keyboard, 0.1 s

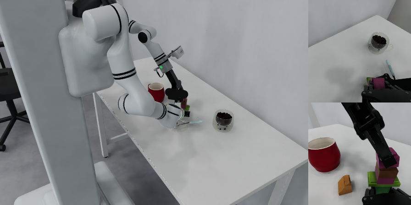R 137 763 1048, 23 56 80, 96 -1 -27, 31. L 133 670 1063, 49 83 -27, -30 -13 -95, 31. Camera 780, 0 56 83, 100 0 0

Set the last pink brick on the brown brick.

R> d1 x13 L> f1 s1 i3 j1 x12
